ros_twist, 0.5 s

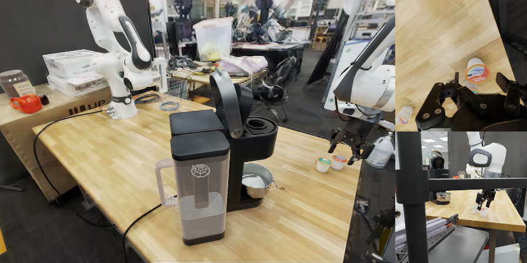R 388 -205 48, 7 21 -98, -93 36 1, 78. Camera 259 589 527, 69 -53 -50, -62 -78 -3

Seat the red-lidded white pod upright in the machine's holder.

twist: {linear: {x: -0.003, y: -0.001, z: -0.003}, angular: {x: 0.00, y: 0.00, z: 0.00}}
gripper: {position: 0.074}
